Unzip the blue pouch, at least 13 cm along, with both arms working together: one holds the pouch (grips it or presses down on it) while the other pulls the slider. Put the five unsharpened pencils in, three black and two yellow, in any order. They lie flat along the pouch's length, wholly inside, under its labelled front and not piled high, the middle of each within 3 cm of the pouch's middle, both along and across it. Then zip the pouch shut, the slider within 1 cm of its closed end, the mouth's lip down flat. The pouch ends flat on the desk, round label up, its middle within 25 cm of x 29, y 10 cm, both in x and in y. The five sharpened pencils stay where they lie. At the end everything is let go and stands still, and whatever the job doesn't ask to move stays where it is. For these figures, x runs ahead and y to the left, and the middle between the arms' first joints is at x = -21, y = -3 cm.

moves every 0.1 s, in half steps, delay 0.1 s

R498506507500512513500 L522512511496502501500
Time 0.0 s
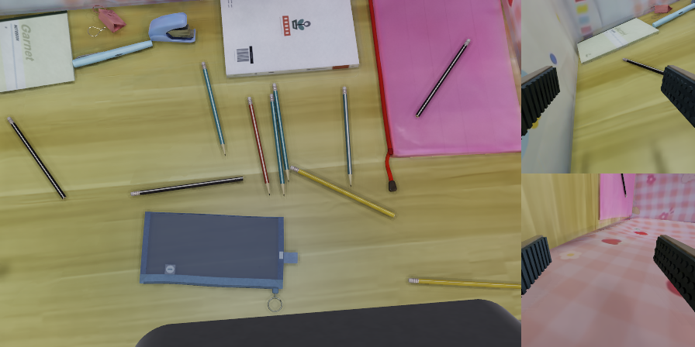C570 R615698290492540591494408539076e672640193 L386696312492536593595532496076e372675178

R497514513500524526500 L545524523491504502500
R488520517501530536500 L577528533488512505500
R481522521500534541500 L600532539484516506500
R475518526502534543500 L610524541481518508500
R471518527500534544500 L619518539479522509500
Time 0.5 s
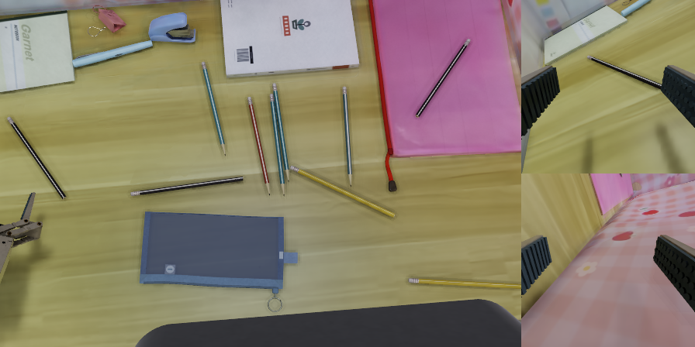C570 R612703294504539592532412536076e660653188 L405705319498548587592535483076e375682196

R469514531501534546500e406568484 L623504533475526508500
R467508532503534544500 L624496524470528507500
R468506534502534543500 L623486510469534510500
R467502535503534544500 L618482498468538511500
R467500535501534546500 L602476488469540513500
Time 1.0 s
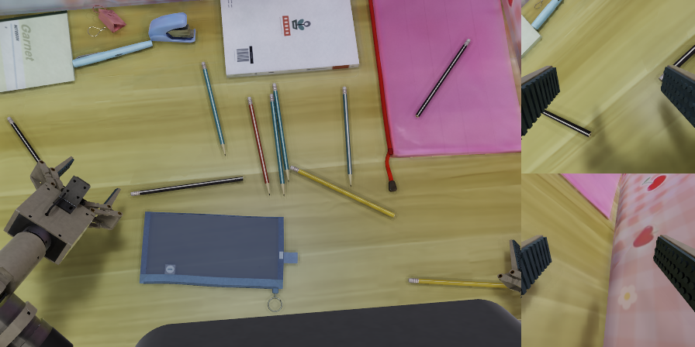C570 R603706303517542589574435517076e634671186 L438707323514573567579532448076e390687233

R468500534500532544500 L587470480473542515500e576464604
R468498534500534544500 L579456463474542516500e580456590
R467498530499534545500 L572444448476542515500
R465498527497532544500 L562434433483540511500
R464500525495534544500 L556428417486538509500
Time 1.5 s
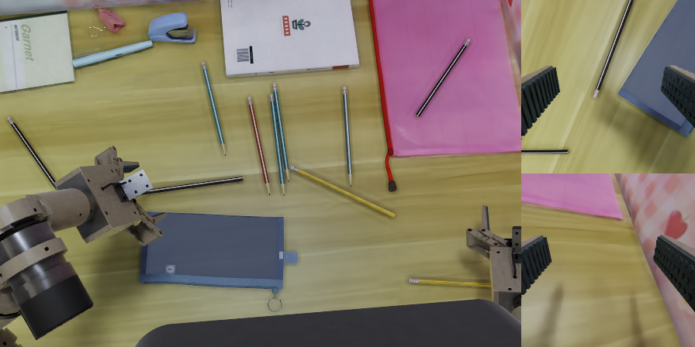C570 R595706311525552582595473488076e607680194 L459697311522590536546523414076e410676260

R461500522493534545500 L539442418491534508500
R460500520495532544500e429510564 L524454423495530507500e530466527
R458500519493534542500e441510573 L514472444497520505500e506472526
R454496520490534542500 L501486470501510504500
R453498516490534542500 L500494484
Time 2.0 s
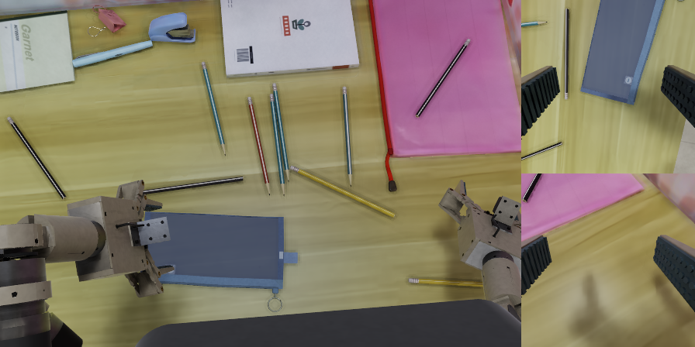C570 R584707316525569568589510457076e585683210 L466685292523594523520519404076e420667268

R453498513490536542500e484514599 L502498496e478488518
R455494514491536539500e497516612 Le466484525
R456492516491536536500 L497500503
R458494512488538536500
R458492509487540534500e498490598 Le476484518
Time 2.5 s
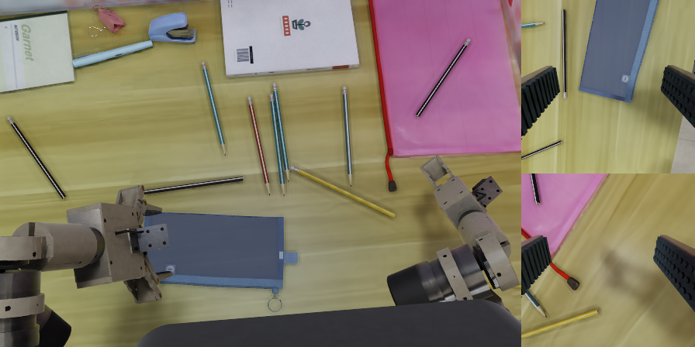C570 R572708318517584551558533426076e577683234 L467685291523594523519519404076e417665271

R457488505486540533500e500486591 Le463476528
R459486503486538533500 L495500504
R459484498484540531500
R457482492483542530500 Le466474525
R457476489482542528500 Le459468529
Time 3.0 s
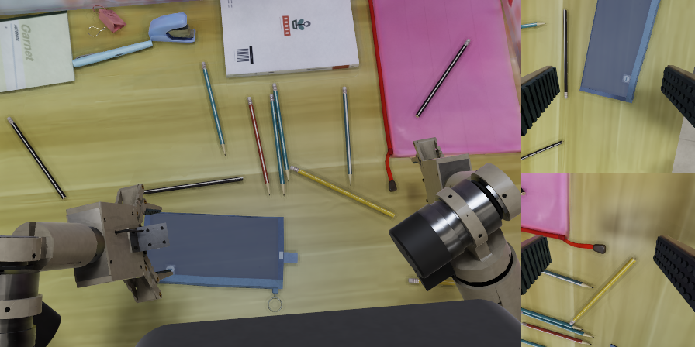C570 R559705317504595532513531406076e575678255 L467685291523594523519519404076e414663273

R457470486479540528500 L496500501
R460464484482540525500
R464462478479540522500
R473470483484528516500 Le471474521
R484480490491516510500 Le471474521
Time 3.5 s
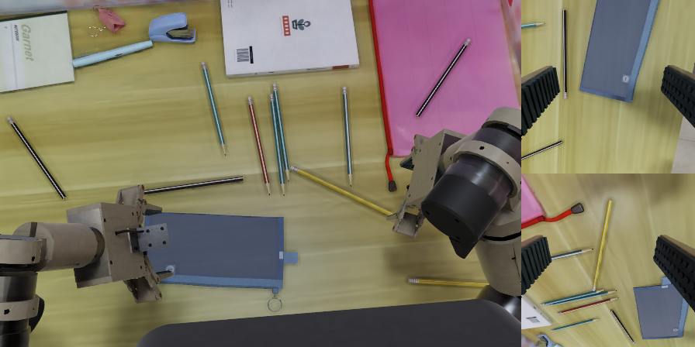C570 R548697312490598514470510405076e575671269 L467685291523594523519519404076e410660276

R493490495495508504500
R498498501
hold
hold
hold
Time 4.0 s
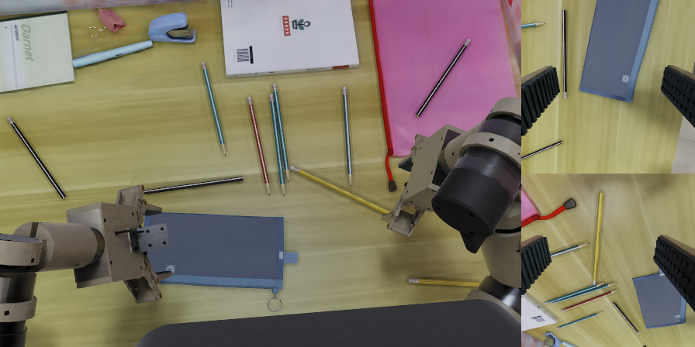C570 R547695311487599512465506407076e575669272 L467685291523594523519519404076e407657278

hold
hold
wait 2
R526504507492486491500
R554506515485472482500
R577508527481464471500
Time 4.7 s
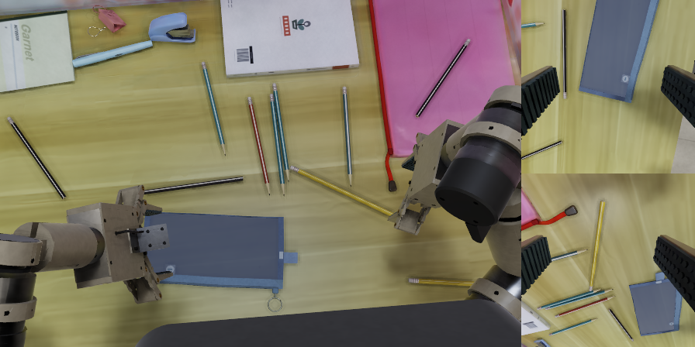C570 R550696311491599506473503404076e578668276 L467685291523594523519519404076e406657278

R596510534479458465500e555458566
R594508531476456468500
R595508533476456465500
R590508530478456467500
R583508525477458469500
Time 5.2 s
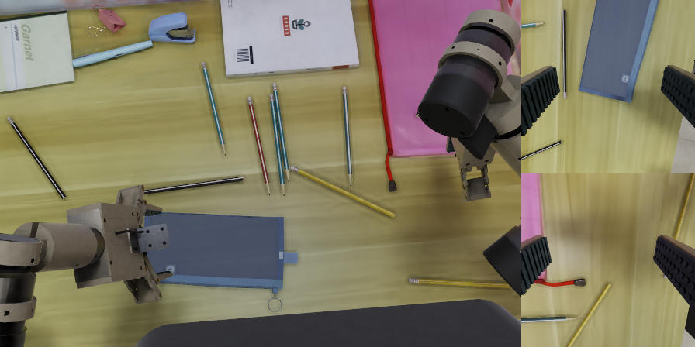C570 R576699320525596487514484402076e591658291 L467685291523594523519519404076e406657278

R558504517482472478500
R532502507488484489500
R514502504495492494500
hold
hold
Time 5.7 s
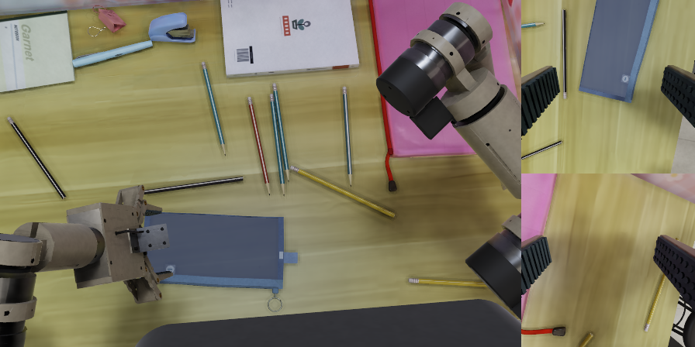C570 R587700323542589484529470409076e585658290 L467685291523594523519519404076e406657278

hold
hold
hold
hold
Le521516488
Le541534474
